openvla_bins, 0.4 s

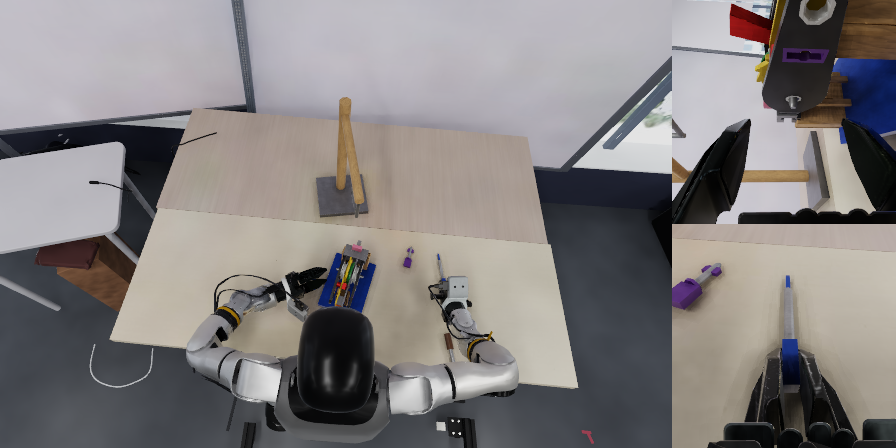R 302 167 1094, -3 -49 87, 100 -1 4, 10. L -35 136 1017, 92 -32 22, -2 52 85, 63. Camera 1041, 2 -49 -87

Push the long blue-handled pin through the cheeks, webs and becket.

129 120 103 128 128 128 14 128 128 128 128 128 128 197
